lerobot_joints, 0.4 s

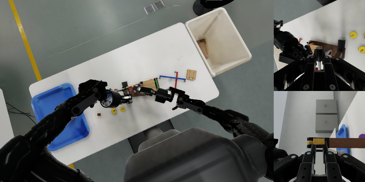R joints 5 -6 41 69 -71 8 31, 333 23 205, 58 82 1, 1 1 -100, 15. L joints -102 21 36 -89 6 -38 7, 279 76 231, -19 -47 -86, 10 86 -50, 15. Camera 235 51 926, 11 -4 -99, -33 -94 0
{"right_j1.pos": 4.8, "right_j2.pos": -6.4, "right_j3.pos": 41.3, "right_j4.pos": 68.8, "right_j5.pos": -71.0, "right_j6.pos": 8.3, "right_j7.pos": 31.0, "right_grip.pos": 17, "left_j1.pos": -102.3, "left_j2.pos": 21.0, "left_j3.pos": 36.0, "left_j4.pos": -88.7, "left_j5.pos": 6.1, "left_j6.pos": -38.2, "left_j7.pos": 6.9, "left_grip.pos": 17}

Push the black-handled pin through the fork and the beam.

{"right_j1.pos": 4.4, "right_j2.pos": -6.5, "right_j3.pos": 41.2, "right_j4.pos": 69.6, "right_j5.pos": -71.1, "right_j6.pos": 7.8, "right_j7.pos": 30.6, "right_grip.pos": 0, "left_j1.pos": -102.3, "left_j2.pos": 20.5, "left_j3.pos": 35.7, "left_j4.pos": -86.2, "left_j5.pos": 5.8, "left_j6.pos": -40.3, "left_j7.pos": 6.8, "left_grip.pos": 0}
